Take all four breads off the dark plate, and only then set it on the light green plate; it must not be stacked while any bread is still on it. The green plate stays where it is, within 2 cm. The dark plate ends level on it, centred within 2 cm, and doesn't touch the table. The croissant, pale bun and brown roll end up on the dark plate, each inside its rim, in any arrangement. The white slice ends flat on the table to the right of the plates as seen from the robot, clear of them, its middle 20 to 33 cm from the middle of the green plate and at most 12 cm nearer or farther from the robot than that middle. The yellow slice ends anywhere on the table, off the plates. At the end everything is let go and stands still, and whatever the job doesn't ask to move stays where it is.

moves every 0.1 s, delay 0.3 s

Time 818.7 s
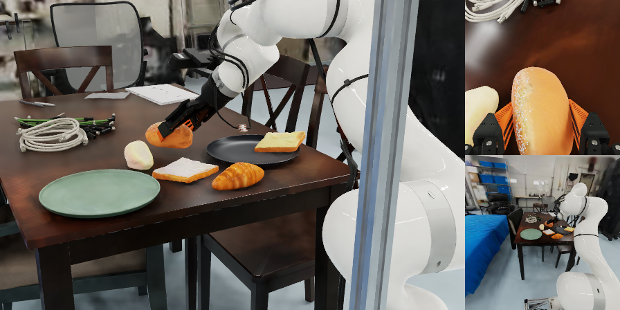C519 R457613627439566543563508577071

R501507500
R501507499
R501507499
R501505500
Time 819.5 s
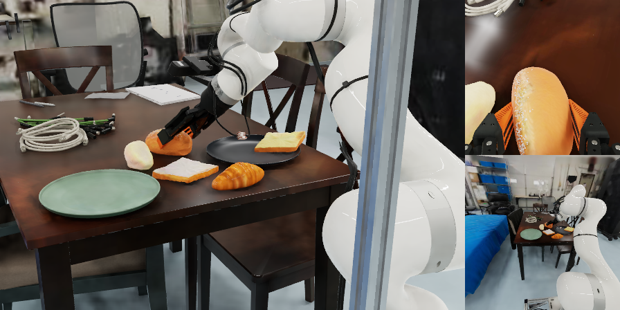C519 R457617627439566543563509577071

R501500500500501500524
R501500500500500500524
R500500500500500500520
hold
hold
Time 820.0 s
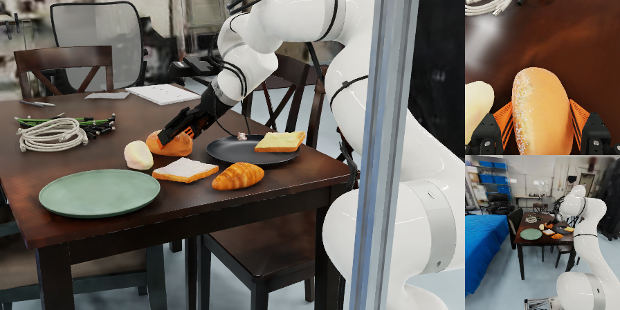C519 R457618627439567543564509577090

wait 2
R502491499
R503483497
R508472497
R514469496501499500500
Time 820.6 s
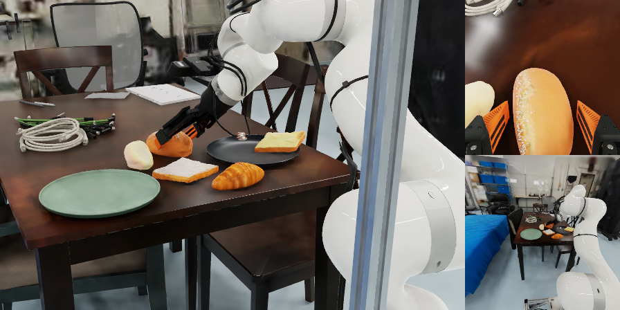C519 R457617627439567543564509576094

R532468498501499498505
R545470498501498497505
R546480500501498497509
R542491501501499497506
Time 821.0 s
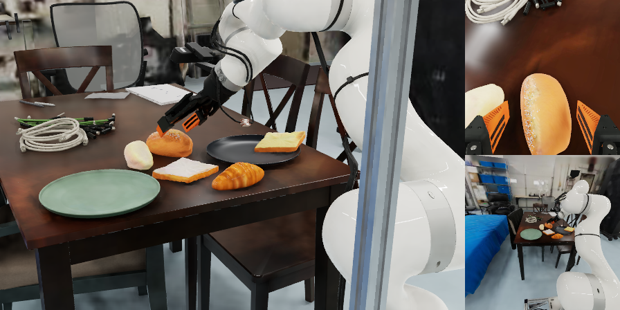C519 R463605625439567542562507578095

R539497500501499497500
R539497501501498497506
R540498501501498497506
R540498502501498497500
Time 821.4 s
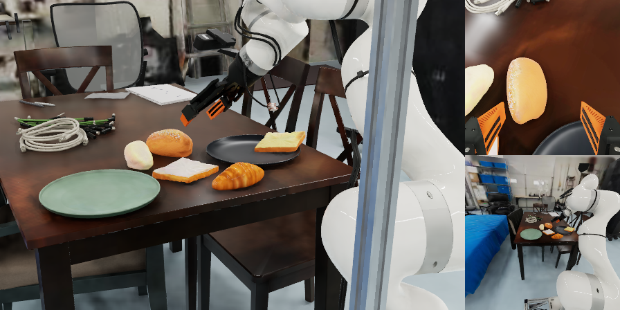C519 R479600624441569542560503580103

R540498501501498496507
R540498502501498496506
R539497502501498497500
R540498502501498497506
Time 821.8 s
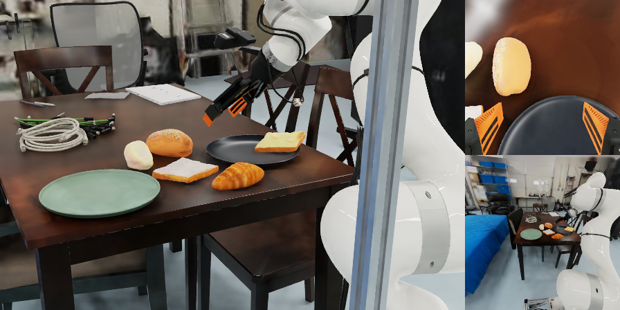C519 R494600624443572540557499582111

R540498502501498497506
R540497502502498497500
R541497502502498497507
R540498501501498497506
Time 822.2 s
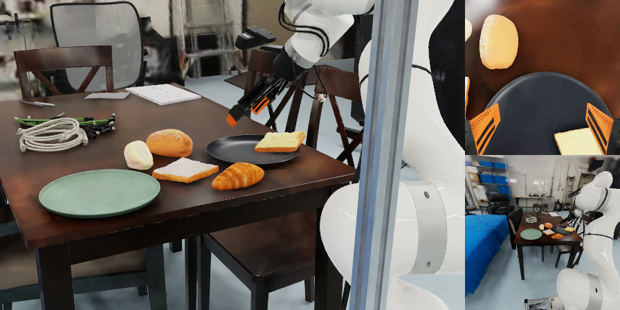C519 R508599625445574539553495584119

R540498502501498497500
R539499502501498497507
R536500501501499497506
R530499501501499497500
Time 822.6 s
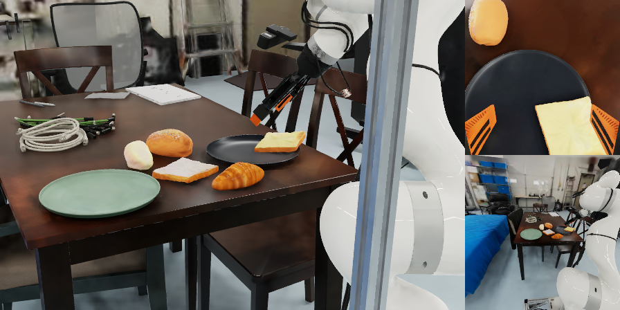C519 R523598625447575539550491586125

R525499501
R518499501500500499500
R516501500500499499500
R514500500
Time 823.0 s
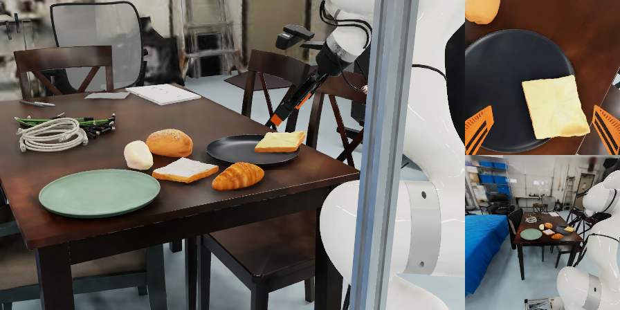C519 R534598625449577539547488587131

R514500501500500499500
R512500501
R511500501
R510500500500500499500
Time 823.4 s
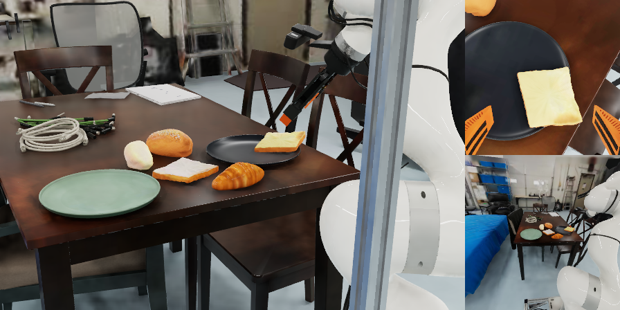C519 R539598625449577538546487588131

R509500500
R509500500
R510500500
R508500500
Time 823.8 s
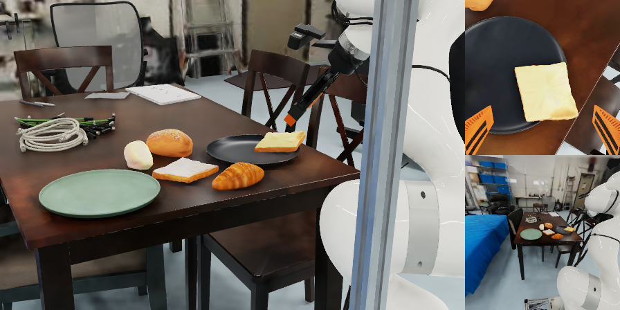C519 R541598625450578538545486588131

R505500500
R504501500
R504501500
R504501500
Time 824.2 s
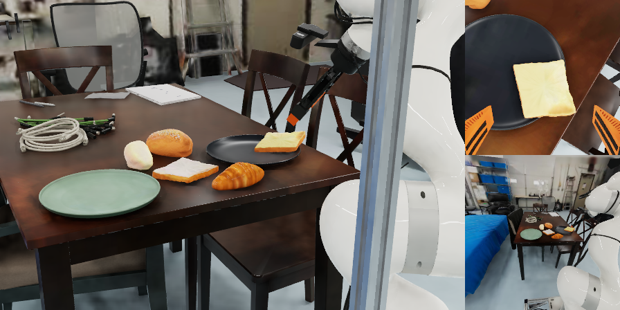C519 R542598626450578538545486588131

R504501500
R503500500
hold
hold
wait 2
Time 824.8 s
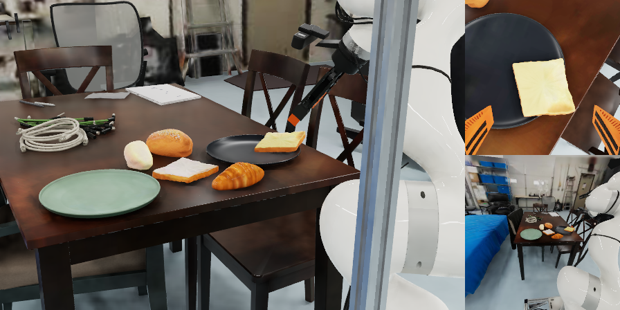C519 R543598626450578538546486588131

R495506504
R489511508
R481518513
R474521516
R477525514
R482523510
R486520507499500500500
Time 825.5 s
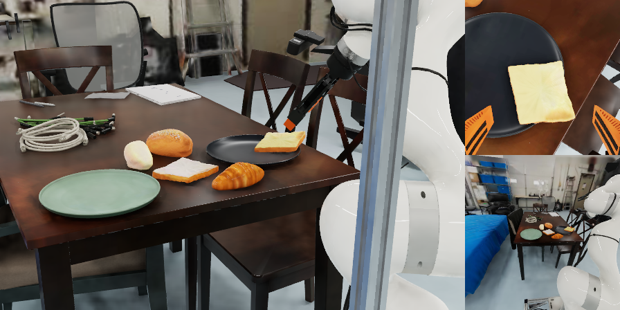C519 R539605630450578538546486588131

R488514505
R491512503
R493511502
R493510501
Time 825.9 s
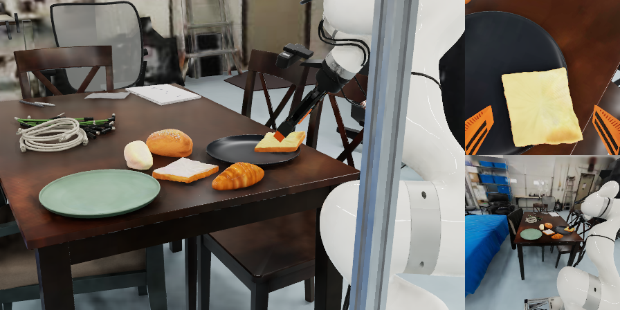C519 R534613633450578537546487588131

R493509500
R494507500
R494507500
R494507500
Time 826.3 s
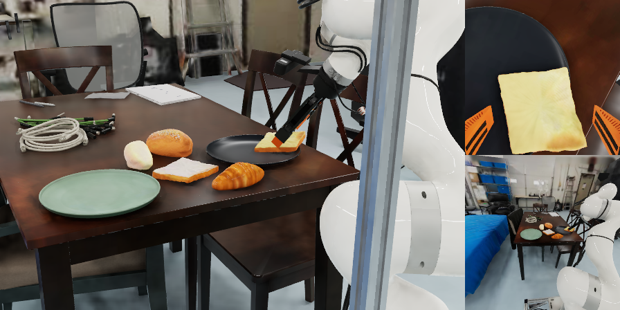C519 R534616634450578538546487588131

R493507500
R494506500
R494504500
R495502500500500500460
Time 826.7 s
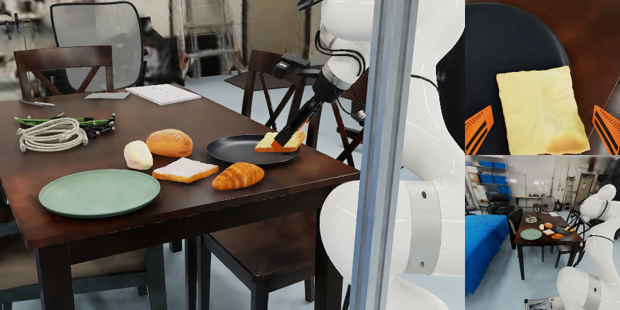C519 R533619634450578538546487588131

R495501500500500500460
R494500499500499500460
R494500499500499500460
R494500499500499500460
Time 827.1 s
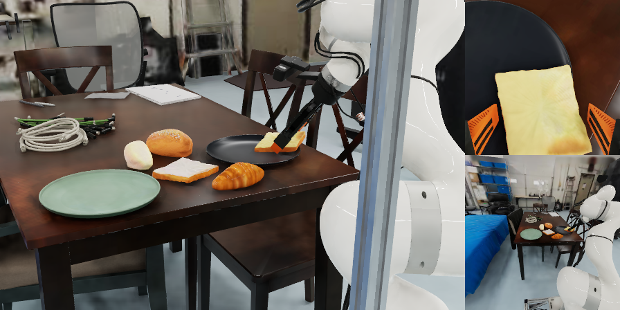C519 R533620635451578538546487588103

R496500499500500500460
R498500500500500500460
hold
hold
